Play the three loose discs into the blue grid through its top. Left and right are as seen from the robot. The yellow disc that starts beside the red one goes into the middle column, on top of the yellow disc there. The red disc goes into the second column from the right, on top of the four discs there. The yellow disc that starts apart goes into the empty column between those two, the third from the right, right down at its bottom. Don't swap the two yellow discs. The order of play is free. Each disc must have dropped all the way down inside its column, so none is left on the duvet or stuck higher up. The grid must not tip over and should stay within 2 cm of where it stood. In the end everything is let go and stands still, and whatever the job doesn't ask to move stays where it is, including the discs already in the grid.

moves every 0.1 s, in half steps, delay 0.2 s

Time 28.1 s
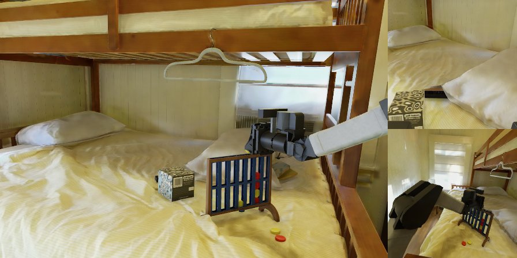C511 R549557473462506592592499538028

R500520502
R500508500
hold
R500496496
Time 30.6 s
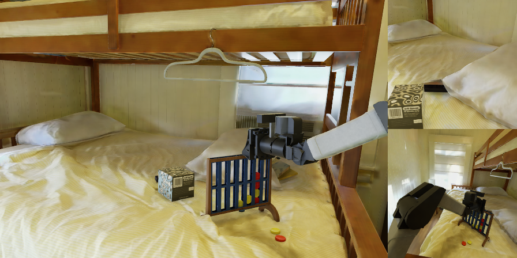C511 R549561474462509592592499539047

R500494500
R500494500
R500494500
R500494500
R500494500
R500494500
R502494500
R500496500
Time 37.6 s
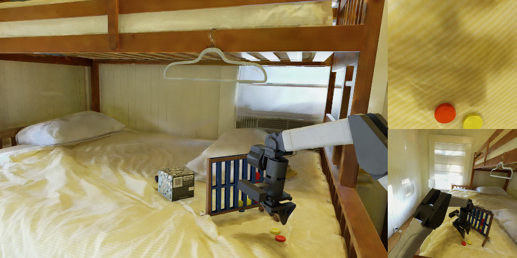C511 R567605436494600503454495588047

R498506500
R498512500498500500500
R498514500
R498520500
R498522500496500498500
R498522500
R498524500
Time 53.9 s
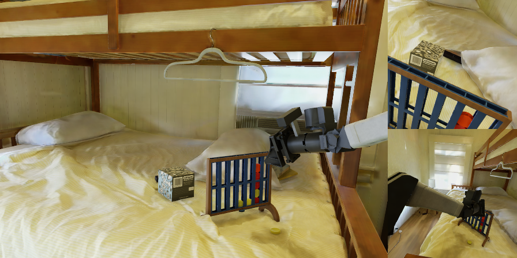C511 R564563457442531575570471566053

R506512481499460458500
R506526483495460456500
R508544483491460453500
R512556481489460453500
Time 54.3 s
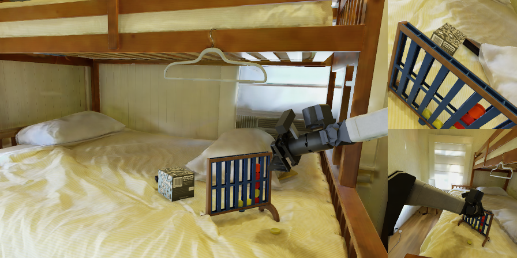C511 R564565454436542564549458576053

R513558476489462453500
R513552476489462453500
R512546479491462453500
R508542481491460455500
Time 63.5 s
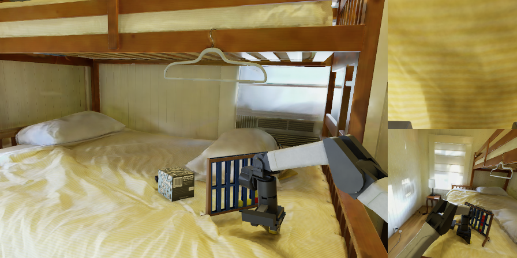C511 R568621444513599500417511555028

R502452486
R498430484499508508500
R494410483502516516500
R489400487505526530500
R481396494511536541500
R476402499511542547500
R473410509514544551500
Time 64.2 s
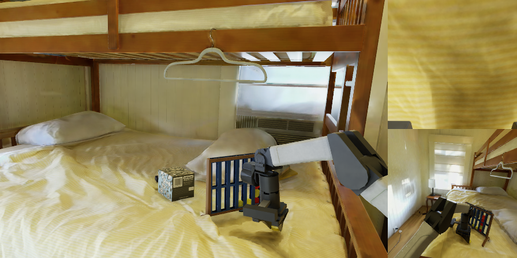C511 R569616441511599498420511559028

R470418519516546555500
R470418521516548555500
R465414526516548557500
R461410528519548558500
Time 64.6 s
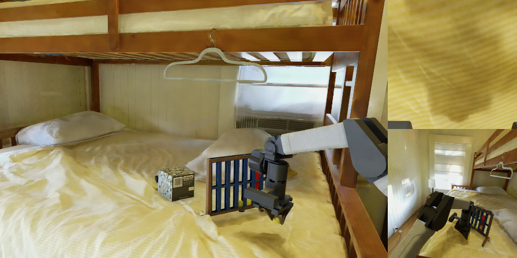C511 R568608438495600498431498573028

R459406529519546558500
R461406526519546558500
R461404530521546558500
R461404530521546558500
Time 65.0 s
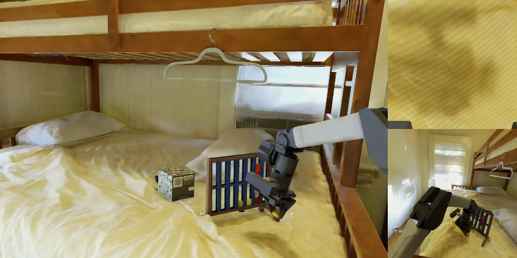C511 R566602438477597505450484585028

R461402532521546558500
R462400534519546558500
R462398534519544558500
R464396536521544558500
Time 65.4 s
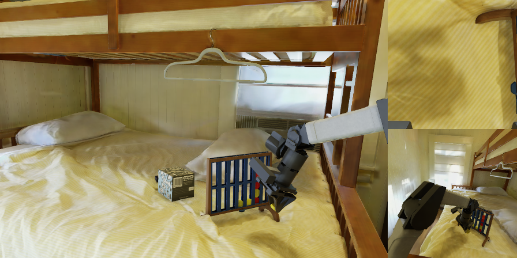C511 R564596438461591516473472592028

R466394534521544558500
R466392534519544558500
R466390536521544558500
R466388536521544558500
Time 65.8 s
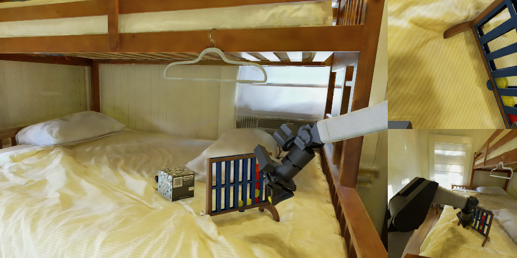C511 R561590440450582529499466594028

R468388534521544558500
R470388534521544558500
R471386533520544556500
R476384535520544556500
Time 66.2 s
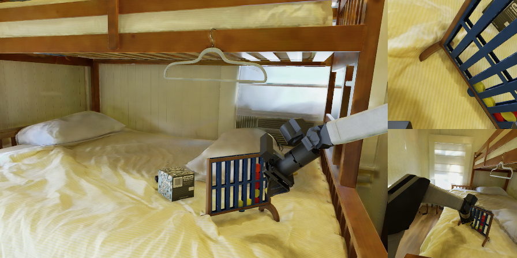C511 R559584441442569543525465590028

R473384533522544556500
R471384531522544556500
R471384529522544554500
R473382529522546556500
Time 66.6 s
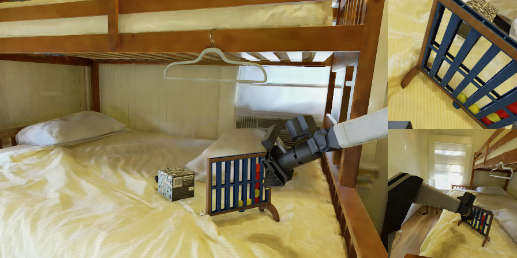C511 R557578444441556558550469581028

R477382531522546556500
R479384530522546556500
R483388532520542554500
R485392530520540550500
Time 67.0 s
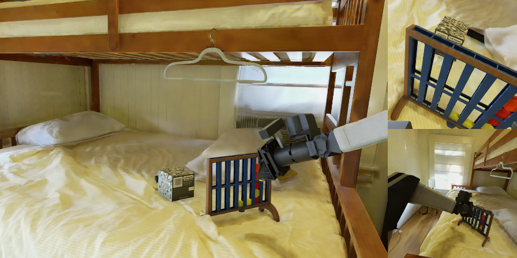C511 R553572447445542572570476567028

R487402528519536546500
R489414527517532542500
R489422525516526538500
R491434525514522535500
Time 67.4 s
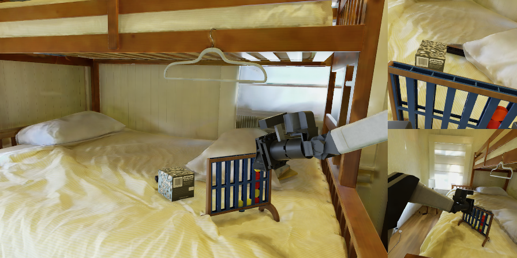C511 R551565450454530583584485552028

R490442523513518529500
R488450521511516525500
R486458520508512521500
R486462518508510519500
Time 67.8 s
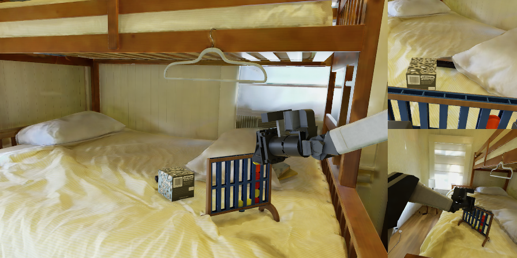C511 R551560452460522589590493543028

R488458515508506517500
R488454515510504517500
R485452514510502517500
R485452514510502515500
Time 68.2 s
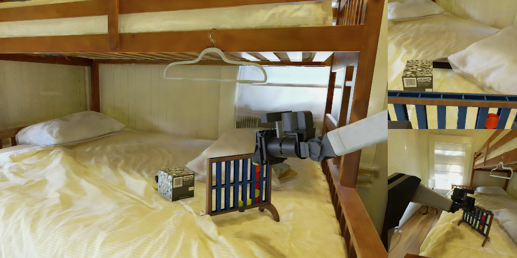C511 R551561453463522590592495539028

R487458513509502513500
R491468509507500509500
R494486503
hold
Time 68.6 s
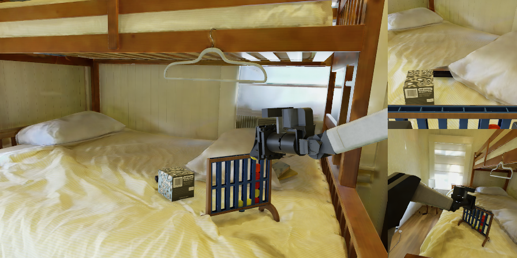C511 R550556454463516591592499538028

R500504498
R500504500
R500504500
R500504500
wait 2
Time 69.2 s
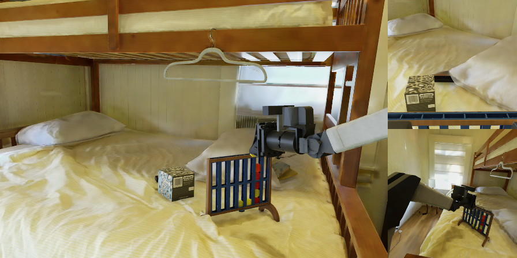C511 R549555455462515592593500538028

hold
R493504513
R487504526
R480506540
R481512546498498496500
R483516546497498494500
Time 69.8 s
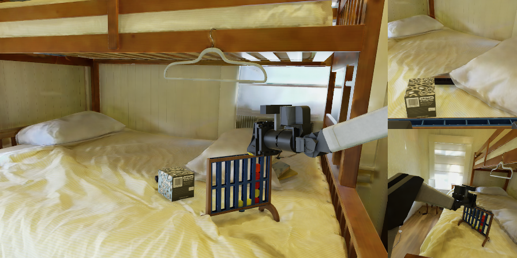C511 R547554457462513592593500538028

R485520544495498492500
R493522527493498493500
R497522525493498493500
R501524524493498493500
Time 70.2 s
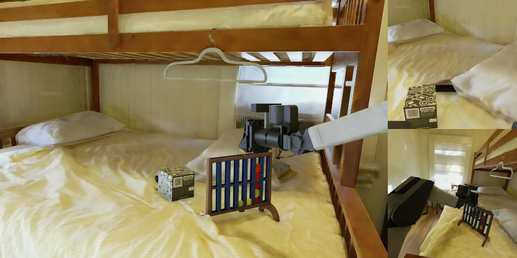C511 R542553465462511592593501538028

R502522522495498492500
R506528515493498493500
R507534511493498493500
R507530509493498493500
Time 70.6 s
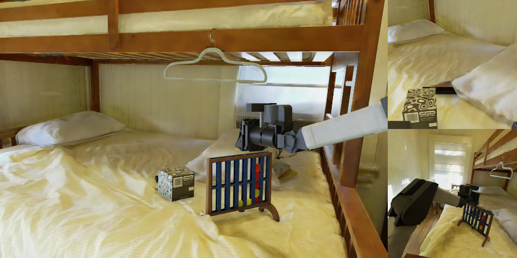C511 R540554468462511592593501538028

R509528507495498492500
R509528505495498494500
R510526503495498494500
R510530503495498494500
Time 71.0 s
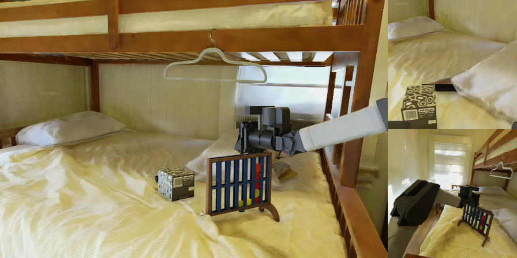C511 R540556469462513592593501538028

R510532503497498494500
R510536503497498494500
R510540503497498494500
R512536501497498494500
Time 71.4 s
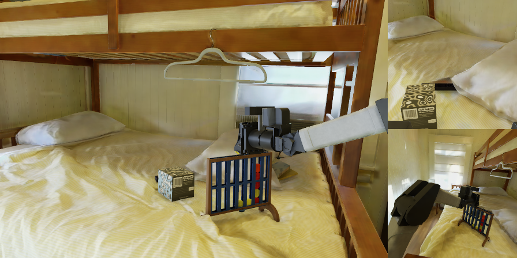C511 R540557469463513592593500538028

R512534501497498494500
R512532501497498494500
R512530501497498494500
R512530501497498494500
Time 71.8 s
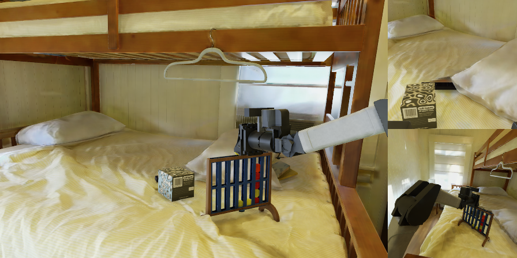C511 R539558469463513592593500538028

R512530501497498494500
R510526501497498494500
R506518501
R500512498
R498506498
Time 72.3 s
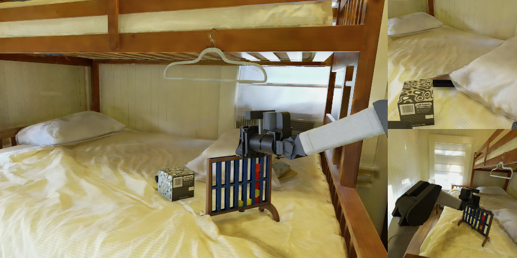C511 R541561470463515592593499538028

R498502498
hold
hold
hold
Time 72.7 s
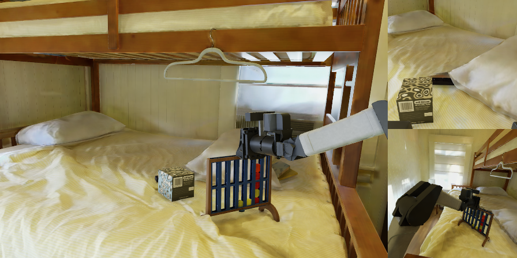C511 R541561470462515591592498538028

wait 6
R498500498498500500519
R498500498498500500519
R500502498498500500512
hold
R504500502
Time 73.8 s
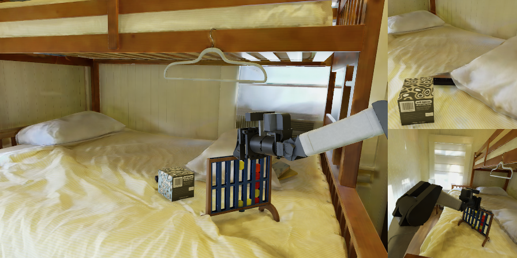C511 R541561470462515591592498539048

hold
hold
hold
hold
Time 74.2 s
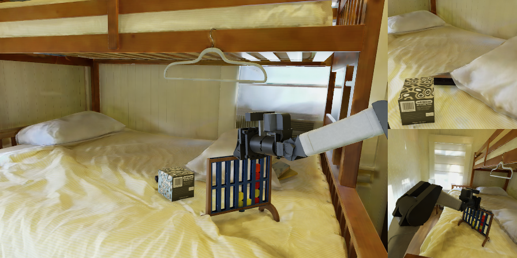C511 R541561470461515591592498539046

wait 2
R500488500
R500474500
R504460496
R505446491
R513436472
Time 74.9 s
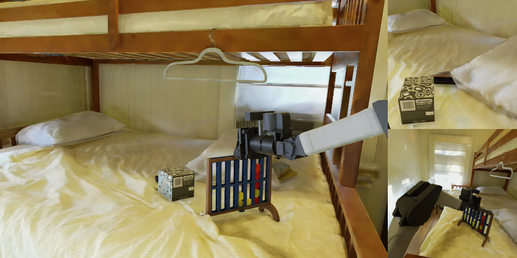C511 R541561470461516591592498539046

R521424453504500504500
R535422432507502505500
R539420415509502507500
R527426435511502507500
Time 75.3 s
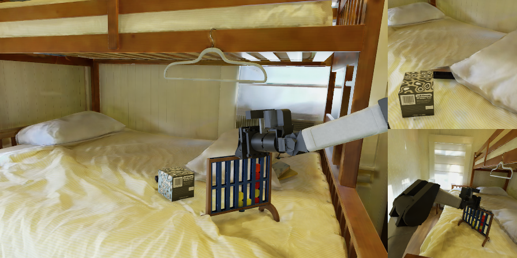C511 R543561467462521590592497539046

R523434435502502504529
R528444428492502501529
R532458426488504497516
R536460422485504496500
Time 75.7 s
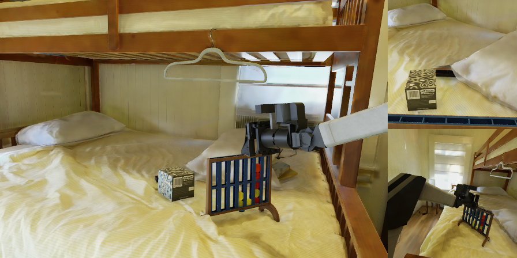C511 R547556457461522590592498540067

R534466424483504494500
R536476426483504494500
R535480432483504494500
R527482451490504497500
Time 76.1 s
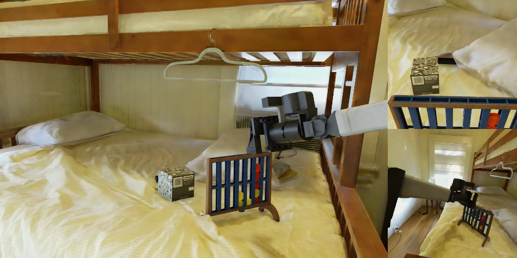C511 R551552447462531587592498540074

R523482457492504497500
R520478462496504498500
R520470462498504500500
R516462464500504502500
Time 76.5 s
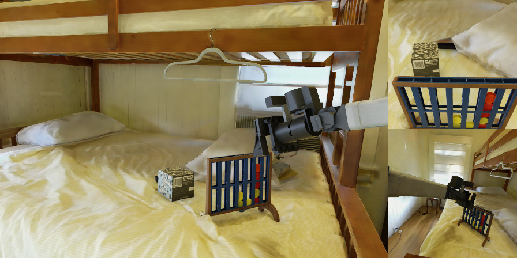C511 R554554441464540584592498540074

R517460468
R517462470502502502500
R517464470502502502500
R515464474
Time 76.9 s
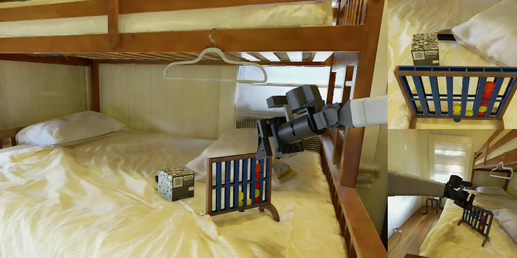C511 R555554437465545582592498540074

R510462479504502504500
R506462483507502505500
R507462487507502505500
R505458489509502507500
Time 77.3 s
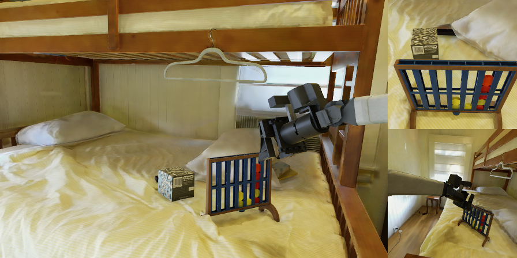C511 R557555434466548581592498540074

R505456491511502507500
R503458494511502507500
R502472496507502505500
R500492502
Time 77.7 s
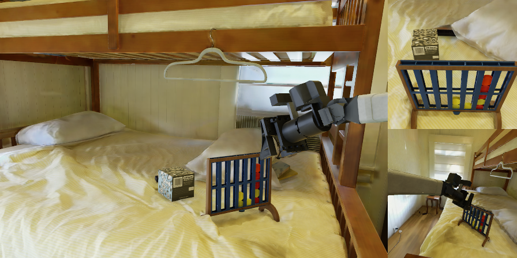C511 R557552433466546582592498539074

R498504504
R498506504
R496506504
R496506504
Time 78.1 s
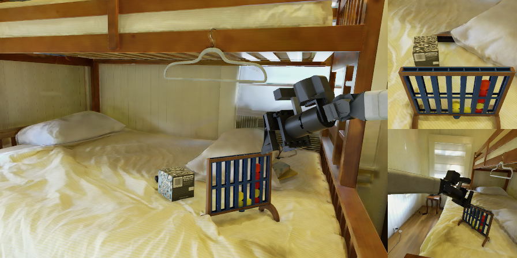C511 R557549433466544583592499539074

R498504504
R496504504
R496504504
R496504504
R498504504
R498506502
R498508502
R498508502
R500508502
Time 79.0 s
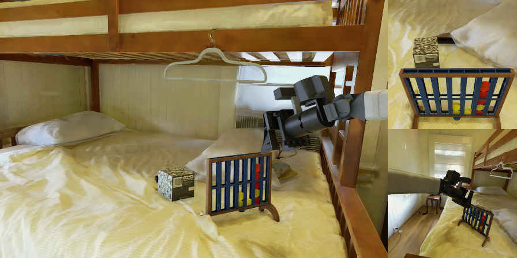C511 R557548433465543583592499539074

R500506500
hold
hold
hold
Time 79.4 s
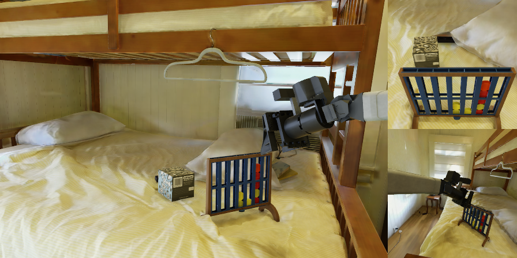C511 R557549433466543583592499539074

hold
hold
hold
hold
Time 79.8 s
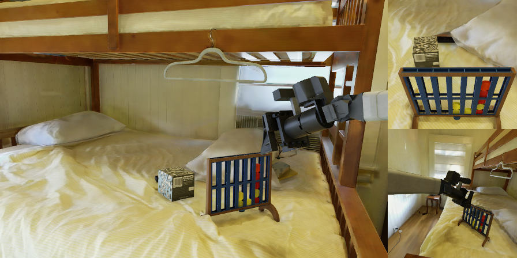C511 R557549433466543583592499539074

hold
hold
hold
hold
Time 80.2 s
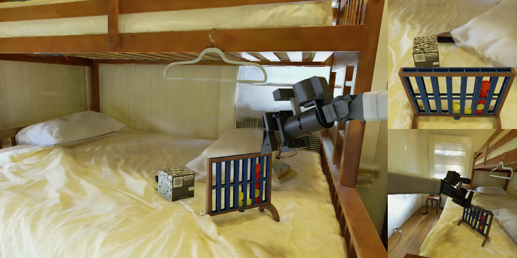C511 R557549433466543583592499539074

hold
hold
hold
hold
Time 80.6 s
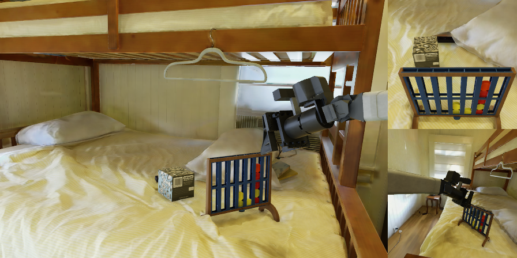C511 R557549433466543583592499539074

done
